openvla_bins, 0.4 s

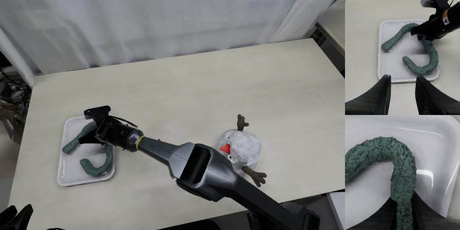R -260 74 688, -41 15 90, 86 -25 44, 10. L -314 200 370, -7 -37 93, 100 -5 5, 25. Camera 668, 0 -47 -88

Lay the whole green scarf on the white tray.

128 128 128 128 128 128 83 128 128 128 128 128 128 67
